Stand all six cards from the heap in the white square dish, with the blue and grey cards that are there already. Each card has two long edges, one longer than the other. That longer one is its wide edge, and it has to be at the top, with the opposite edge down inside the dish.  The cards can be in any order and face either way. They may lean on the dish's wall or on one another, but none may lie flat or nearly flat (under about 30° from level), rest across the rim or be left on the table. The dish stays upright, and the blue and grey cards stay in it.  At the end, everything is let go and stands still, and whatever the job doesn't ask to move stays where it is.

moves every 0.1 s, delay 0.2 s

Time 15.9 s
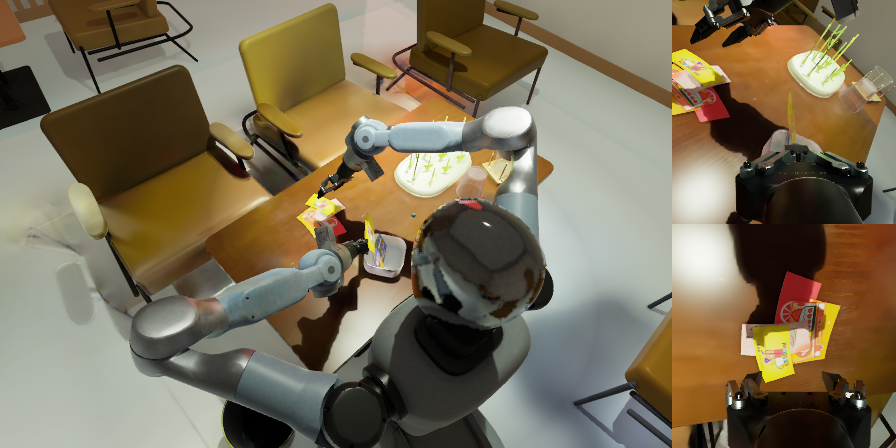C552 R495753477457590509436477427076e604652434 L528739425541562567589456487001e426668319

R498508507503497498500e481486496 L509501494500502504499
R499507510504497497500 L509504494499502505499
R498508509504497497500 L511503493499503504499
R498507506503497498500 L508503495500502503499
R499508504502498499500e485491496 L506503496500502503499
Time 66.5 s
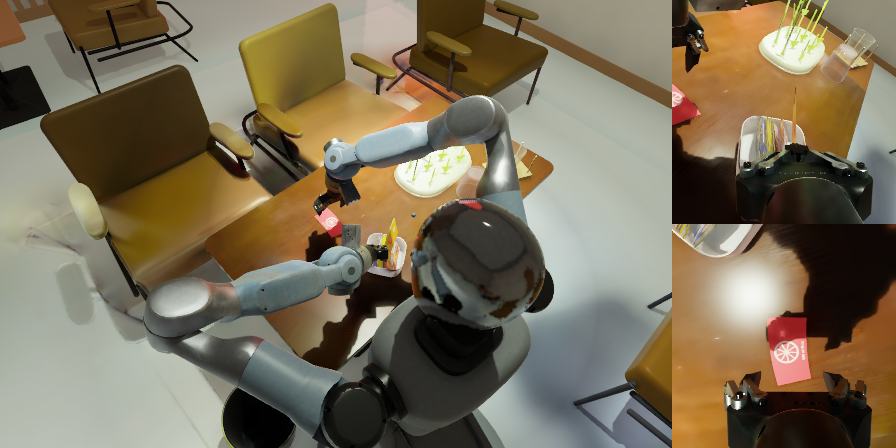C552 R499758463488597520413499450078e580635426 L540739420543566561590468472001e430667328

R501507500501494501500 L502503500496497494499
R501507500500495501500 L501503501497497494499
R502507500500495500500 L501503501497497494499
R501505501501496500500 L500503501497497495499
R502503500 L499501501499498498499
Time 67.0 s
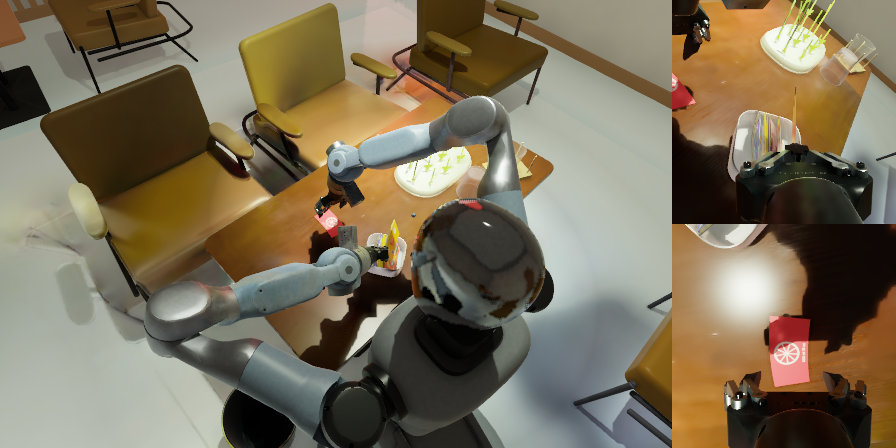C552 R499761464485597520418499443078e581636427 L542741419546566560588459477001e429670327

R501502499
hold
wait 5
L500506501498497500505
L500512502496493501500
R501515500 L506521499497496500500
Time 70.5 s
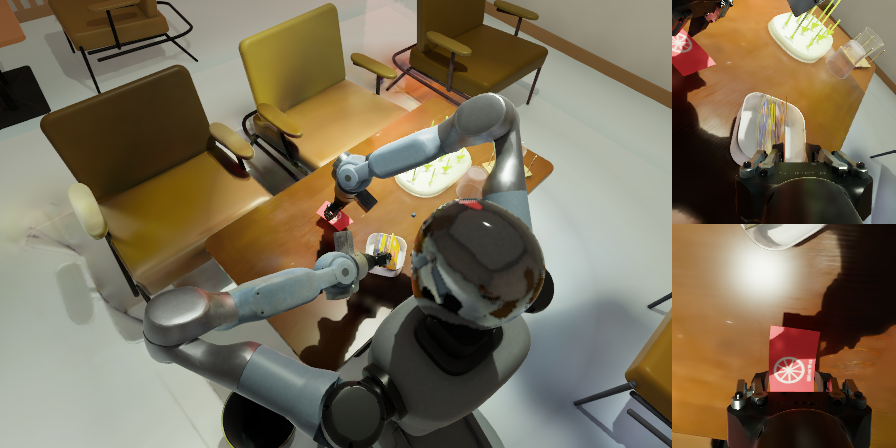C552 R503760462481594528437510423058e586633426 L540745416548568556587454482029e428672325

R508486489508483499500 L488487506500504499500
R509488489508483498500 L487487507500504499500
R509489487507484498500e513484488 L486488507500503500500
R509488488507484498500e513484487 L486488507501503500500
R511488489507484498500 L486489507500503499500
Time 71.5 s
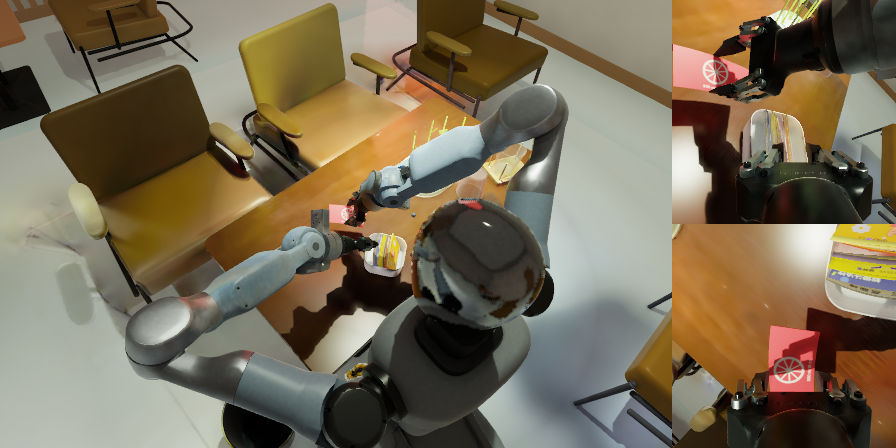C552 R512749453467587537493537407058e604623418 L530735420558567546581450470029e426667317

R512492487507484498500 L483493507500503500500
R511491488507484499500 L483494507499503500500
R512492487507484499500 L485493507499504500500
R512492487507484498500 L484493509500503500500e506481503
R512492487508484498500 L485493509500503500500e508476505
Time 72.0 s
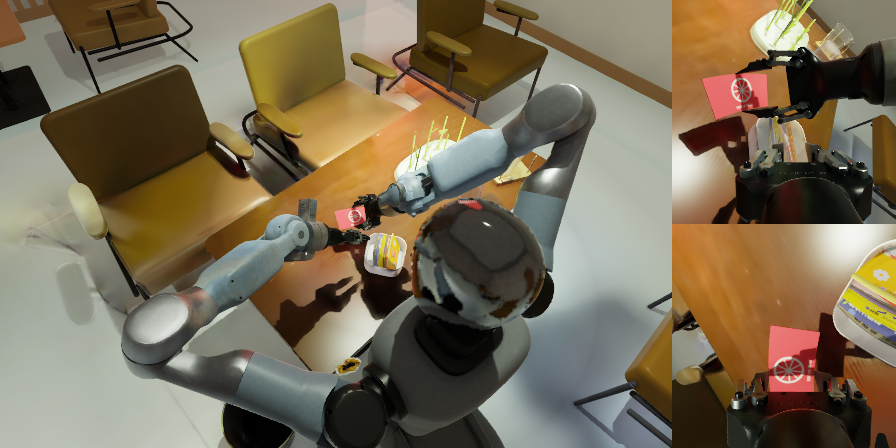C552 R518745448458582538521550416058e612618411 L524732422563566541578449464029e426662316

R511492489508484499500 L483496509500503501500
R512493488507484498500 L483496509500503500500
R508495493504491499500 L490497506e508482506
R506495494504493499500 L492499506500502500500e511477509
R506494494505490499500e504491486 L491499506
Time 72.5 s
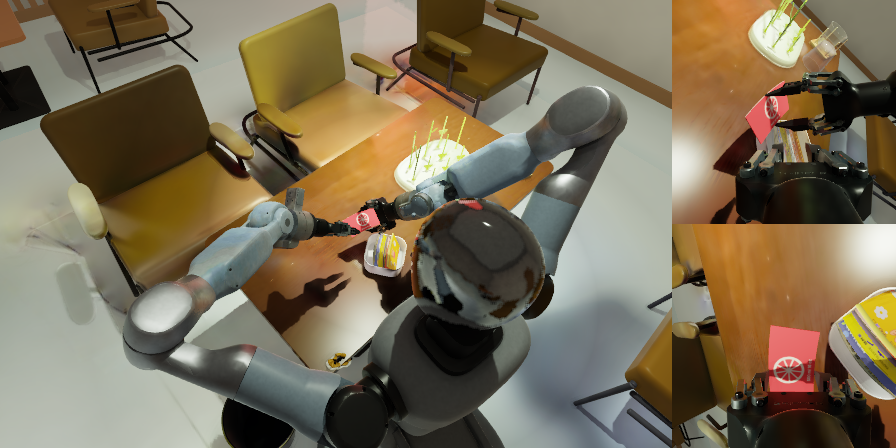C552 R523742442450579536545559433058e620614404 L518729425566565537575447460029e428656318

R507494493504490499500 L488498508500501501500
R505496497503495499500 L494498504e509484507
R503496498503496500500 L497499505500501500500e512480510
R502496498503495500500 L496500504
R503496497502495500500 L495500506500501500500
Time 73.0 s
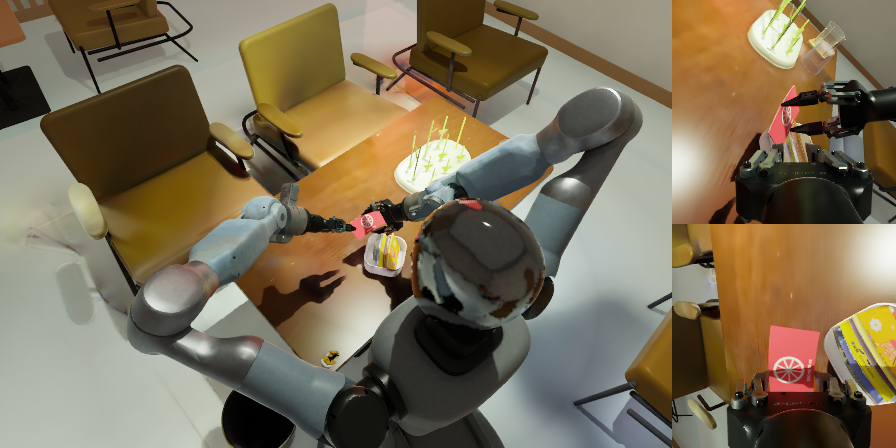C552 R526740440447578534554562443058e622612399 L516729427568565535573447458029e432649321

R503495497502495500500 L497500505e510487509
R503495498503495499500 L497501505e513484511
R502496498503495499500 L496500504500501501500
R501497498502496500500 L496499504
R501498499 L498499502e506493505
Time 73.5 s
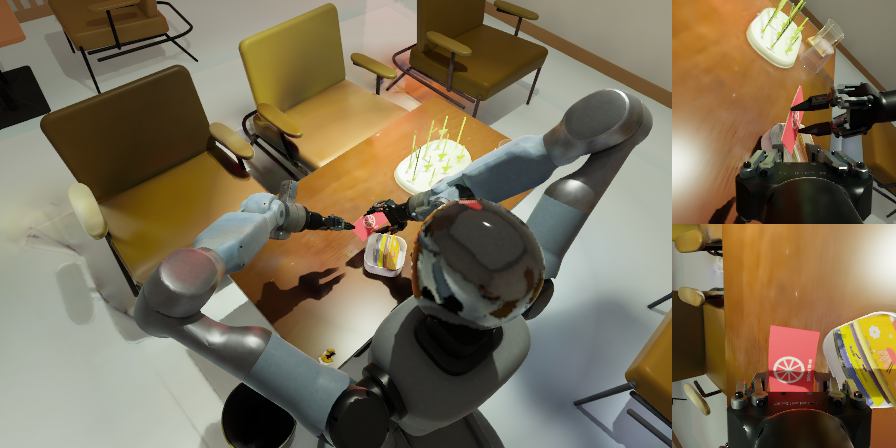C552 R527739438445577532560564452058e624610396 L515729429569565533572446456029e437643326

R500498500 Le506493504
R499497500
R498497500
R498498500
hold
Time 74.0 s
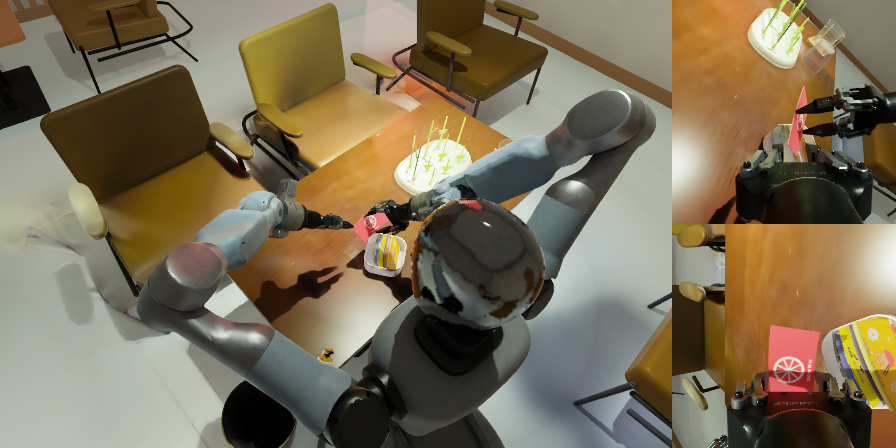C552 R528738437444576532561564454058e624610395 L514729430568565532572447456029e439641327

hold
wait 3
R500500501500500500490 L503503503500503496500
L506506506499505493500
R500500500500500500504 L505511509499505492500e506515524
L505509509500505491500e507515524
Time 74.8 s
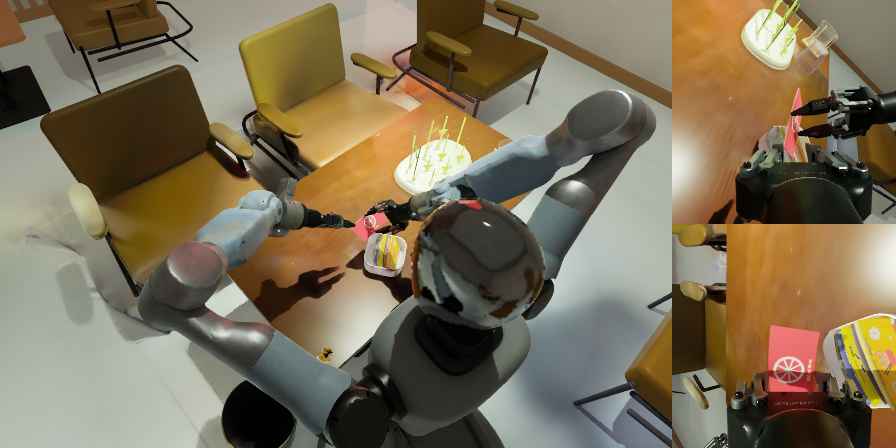C552 R528738437444576532561564454058e624610395 L515728430571563531570445454029e439642328

L503510507499505492500
L503511505498505492500
L504509504499505492500
L505508504499505492500
L507508505499504493500
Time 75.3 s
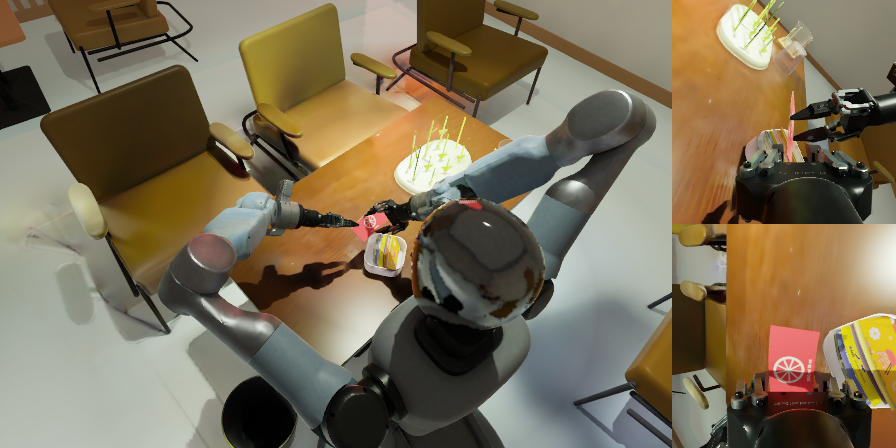C552 R528738437444576532561564454058e624610395 L519731433583551522555434448029e441650338

L510509505499503494500
L506506502500502497470
L502504501500501500470
L500501501500500500480
hold
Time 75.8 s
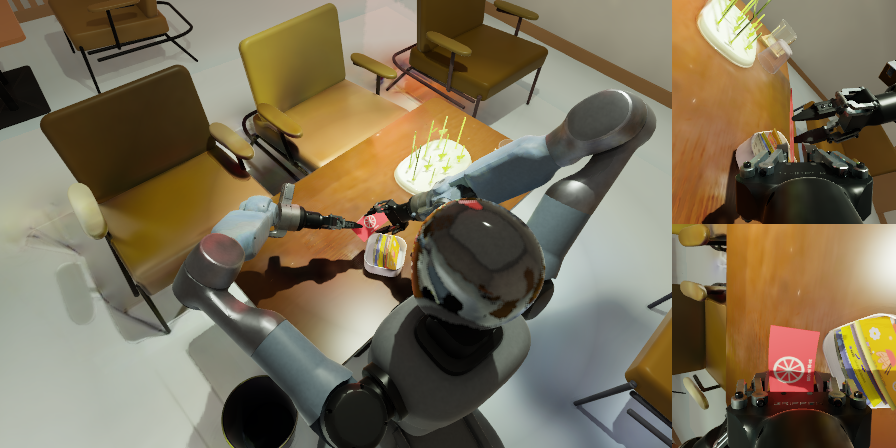C552 R528738437444576532561564454058e624610395 L522734434589542516544428446011e442659345

hold
hold
R502499500500501500523
R502499500500500500523
R509489495500500500518
R516479491500500500505
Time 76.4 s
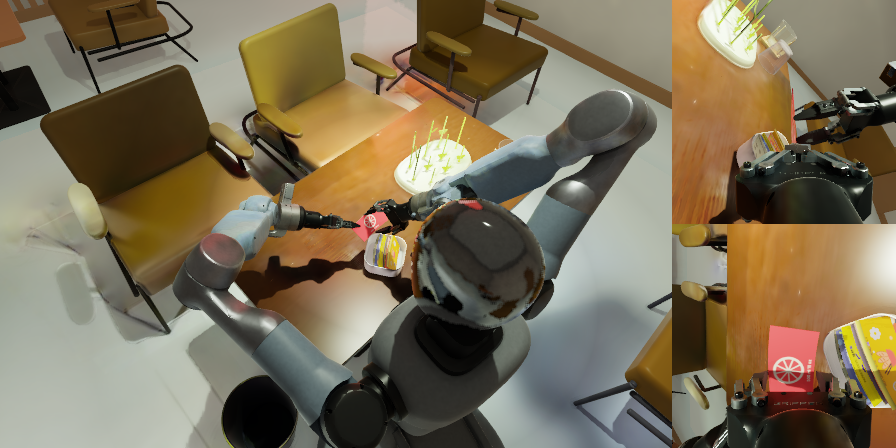C552 R528738437444576532561564454069e625610393 L522734434589542516543428446002e442659345

R510471491493501502500 L508502494501494505499
R502470493485503504500 L516503488502487509499
R498478503492502504500 L524496478502486509499
R499490506 L527496476501487509499
Re496497498 L527497476501487509499
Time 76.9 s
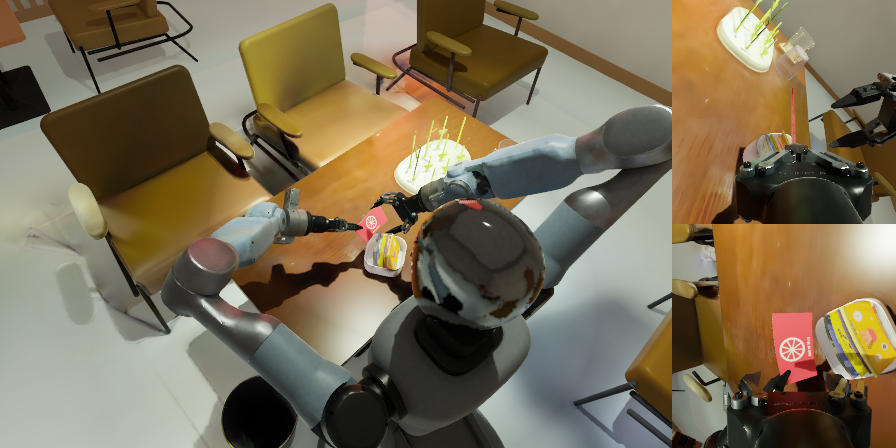C552 R532729433443579523559559445080e633607381 L524736434584548526554432450002e440655340

Re495497498 L526499477502487509499
L517499482501494505499
L515501484500495504499
L510503492501490506499
L516503486501492506499
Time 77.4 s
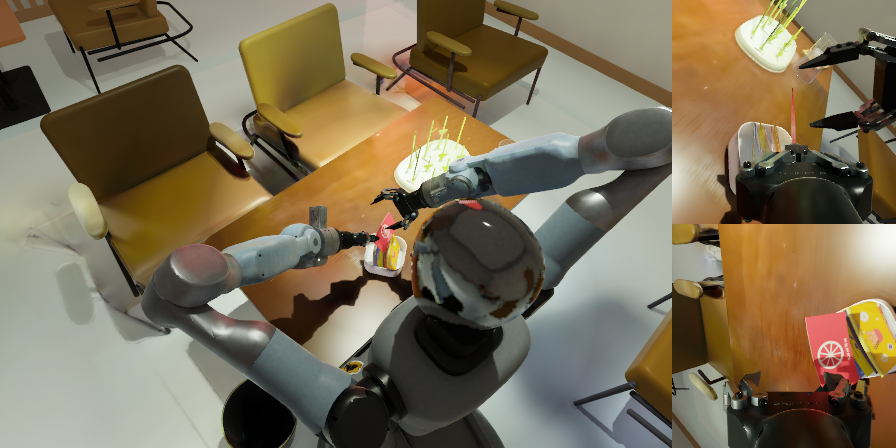C552 R532726434441578523558560445080e633607380 L535736425568558544573443463002e439643330

L511501489501497504499
L507502492501497503499
L504504497501495503499
L508505493500496503499
L506503495500497503499
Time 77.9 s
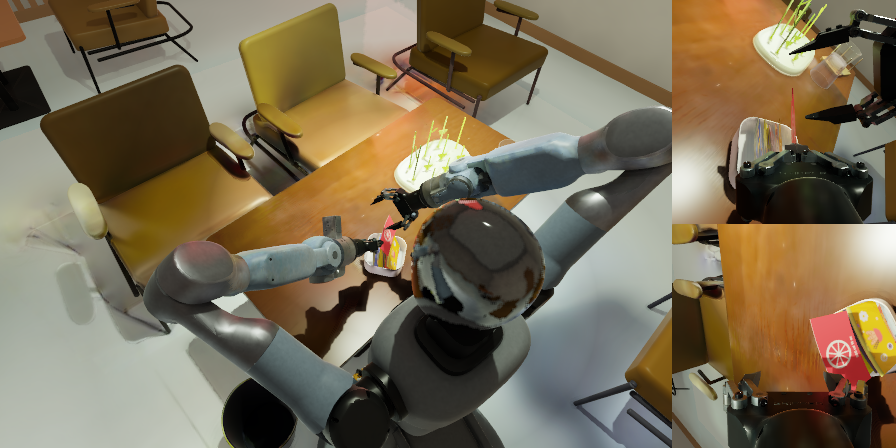C552 R532726434441578523558560445080e633607380 L539738423555563555583450473002e441640330

L505502496501498502499e497506502
L503502497501497502499e495509501
L504503496500497501499
L505502496500497501499
L503503497
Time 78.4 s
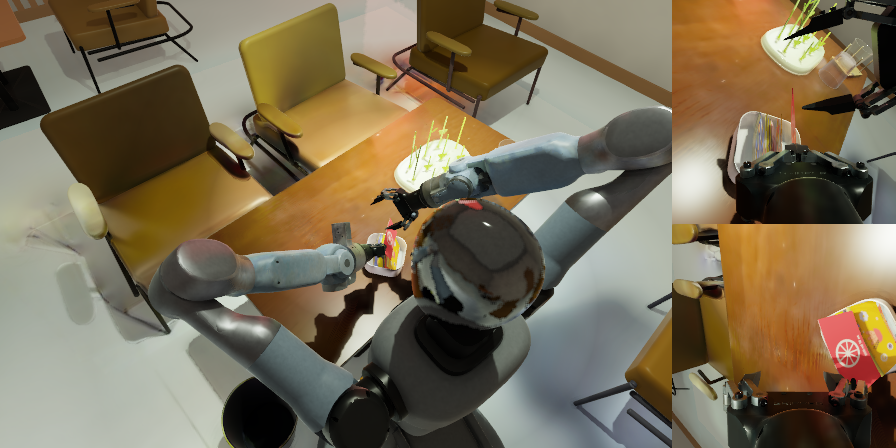C552 R532726434441578523558560445080e633607380 L541740421549565559586454478002e442641332

L503502497e497506501
Le496506499
hold
hold
hold
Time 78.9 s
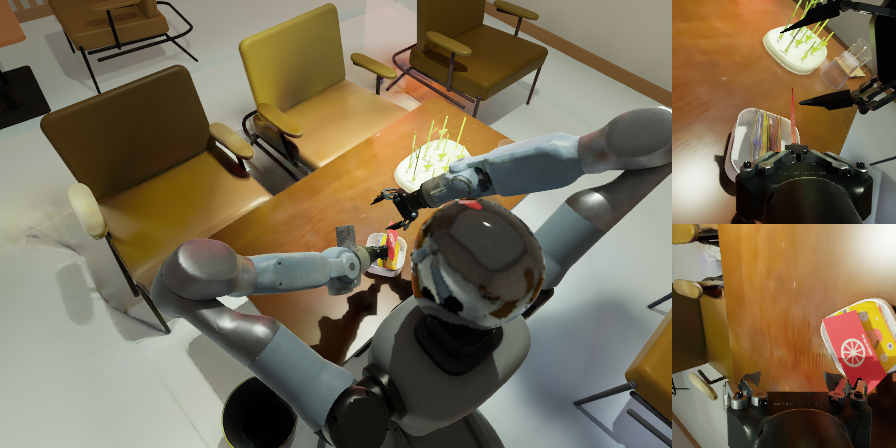C552 R532726434441578523558560445080e633607380 L542741420547565560587455480002e442643334

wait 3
L503514499500500501505
L506529498500499501500
L508538496
L506529497e498527516
L505520499e496524509
L504508500500499499514
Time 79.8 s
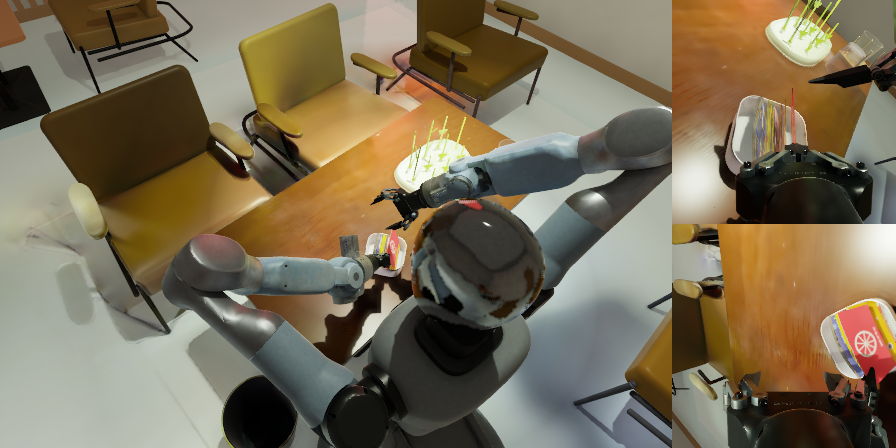C552 R532726434441578523558560445080e633607380 L544751419546565560588456480002e443648340

L502502501500499499509
L501500501500500500506
hold
hold
hold
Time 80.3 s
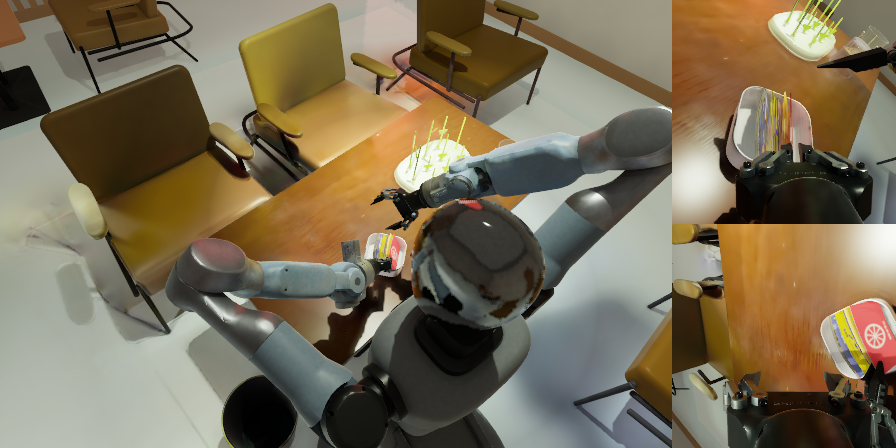C552 R532726434441578523558560445080e633607380 L545754419546565560588456481011e441653341

L495487495
L490475489
L489467487501500500519
L492467487500500500519
L492466488500500500514
L492465490e489487466
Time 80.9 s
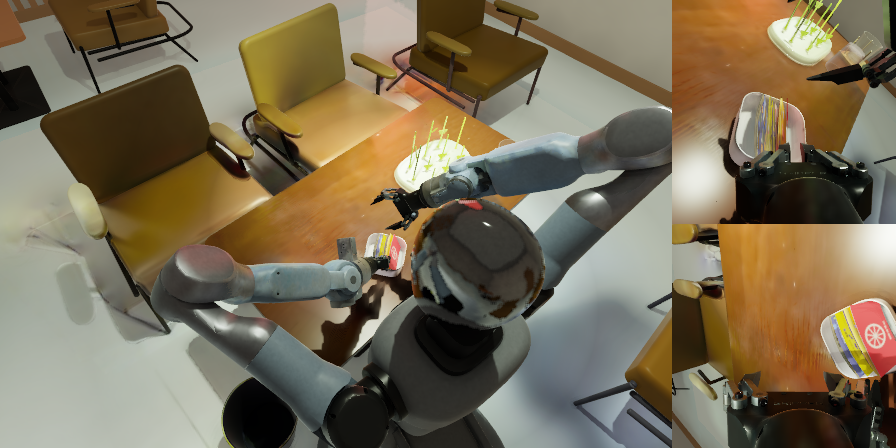C552 R532726434441578523558560445080e633607380 L542746415546566560588455482020e439648333

L495479494e492495478
L499491498
hold
hold
hold
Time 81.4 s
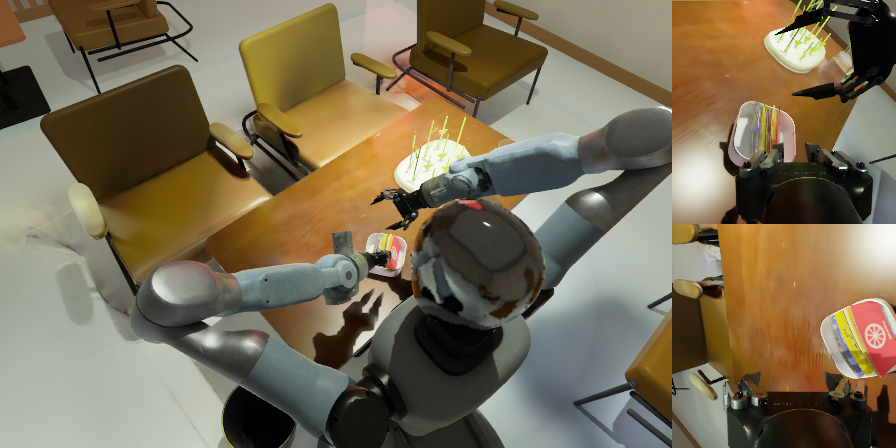C552 R532726434441578523558560445080e633607380 L539735412546566560588456482029e436643323

hold
hold
hold
hold
hold
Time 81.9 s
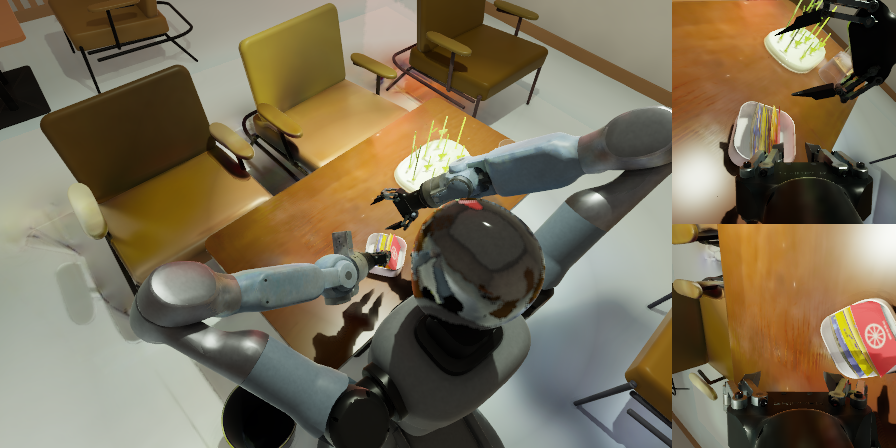C552 R532726434441578523558560445080e633607380 L539735412546566560588456482029e435643323

hold
hold
hold
hold
hold
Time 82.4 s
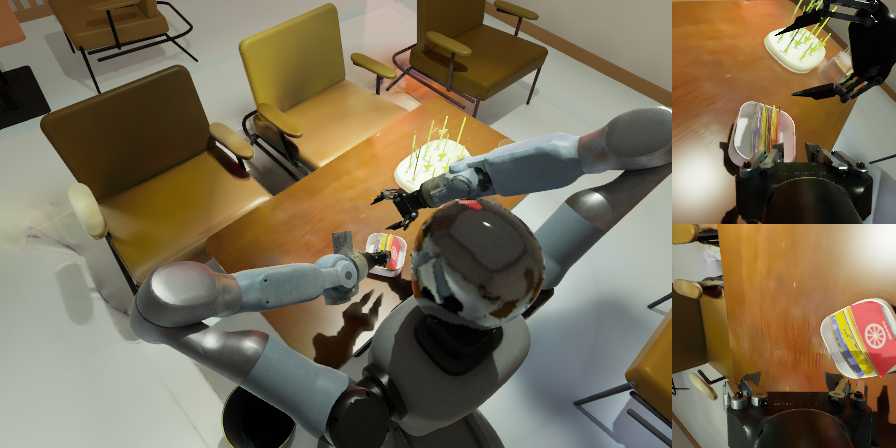C552 R532726434441578523558560445080e633607380 L539735412546566560588456482029e435643323

done
